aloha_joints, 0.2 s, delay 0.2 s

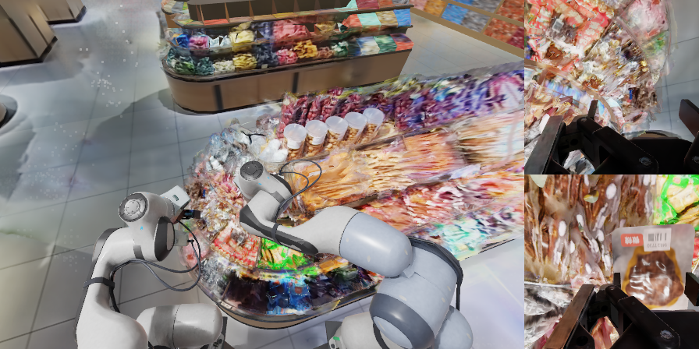R joints 4 -3 43 -116 -10 122 -36, 423 93 387, 24 -3 -97, -97 4 -24, 67. L joints 5 -62 8 -160 2 125 7, 344 367 443, 45 -1 -89, -3 100 -3, 88. Camera -94 57 1214, 65 2 -76, 4 -100 0
[0.084, -1.087, 0.131, -2.793, 0.033, 2.184, 0.128, 1.00, 0.062, -0.051, 0.753, -2.018, -0.181, 2.126, -0.629, 0.76]

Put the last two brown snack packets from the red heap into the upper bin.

[0.084, -1.087, 0.131, -2.793, 0.033, 2.184, 0.128, 1.00, 0.010, -0.067, 0.663, -2.027, -0.166, 2.172, -0.858, 0.76]
